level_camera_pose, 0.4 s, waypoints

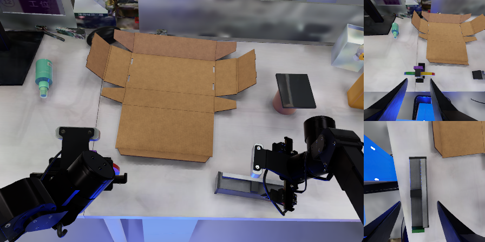R 262 776 300, -41 91 8, 17 -1 99, 72. L -142 659 282, 2 71 71, 100 -1 -1, 45. Camera 857, 6 86 51, 100 -7 0
R565694325459591508517499599072 L465665321502571571600499499045

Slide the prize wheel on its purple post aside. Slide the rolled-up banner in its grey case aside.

R561705325459591506514499599071 L463672330500570572600500500044
